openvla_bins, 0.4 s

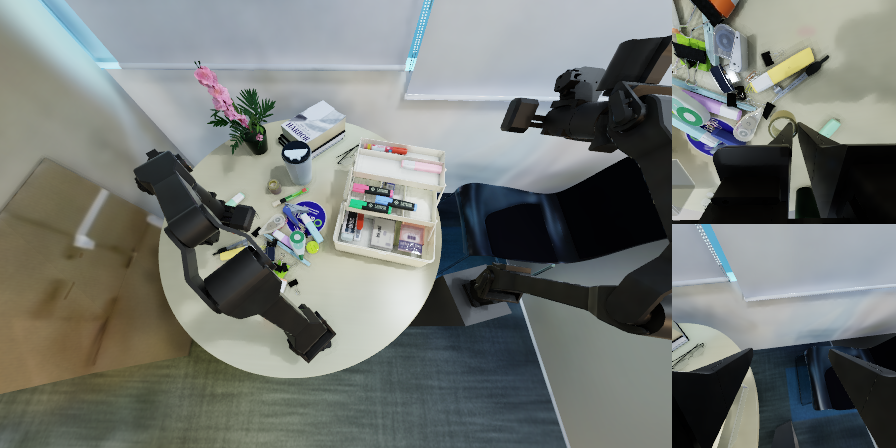R 451 -239 517, 10 -42 90, 99 15 -4, 86. L -293 -4 606, 1 33 95, -98 -17 7, 4. Camera 652, 1 -42 -91

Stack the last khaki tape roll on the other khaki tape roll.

128 128 128 128 128 128 255 152 59 160 128 144 162 0
